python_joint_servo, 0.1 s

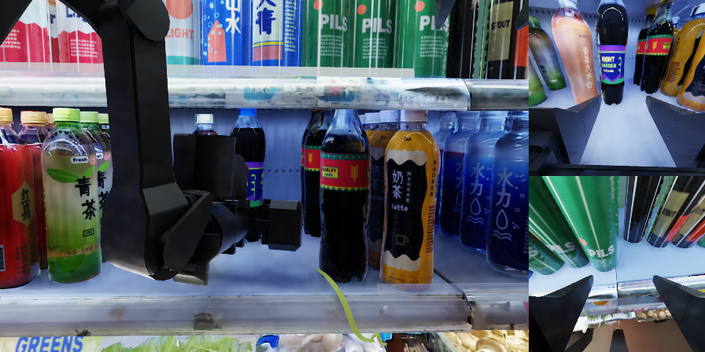R joints 1 72 83 -49 0 0, 355 -223 321, 79 2 -62, 2 -100 -1, 86. L joints -29 123 36 80 -22 -2, 434 58 67, 98 -13 -11, -14 -99 -1, 65. Camera -113 -9 196, 99 7 -13, 7 -100 1
right.servo_j([0.024, 1.254, 1.449, -0.862, -0.005, 0.002])
right.gripper.move(0.086)
left.servo_j([-0.511, 2.140, 0.622, 1.398, -0.378, -0.035])
left.gripper.move(0.065)

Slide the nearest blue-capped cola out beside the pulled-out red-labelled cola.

left.servo_j([-0.511, 2.143, 0.628, 1.394, -0.381, -0.036])
left.gripper.move(0.066)
